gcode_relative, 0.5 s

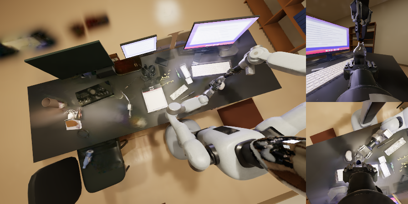R 450 -347 233, 1 0 -100, 31 95 0, 29. L 460 -354 122, 49 -87 -11, -87 -49 2, 55. Camera 251 395 1112, 19 -6 -98, -30 -96 0

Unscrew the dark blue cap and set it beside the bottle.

T1 G91 G1 X-58.9 Y-3.8 Z0.0 A-0.4 B-6.6 C8.0 S0.0
T2 G91 G1 X-9.6 Y15.6 Z1.6 A-0.1 B-0.1 C-0.2 S89.6
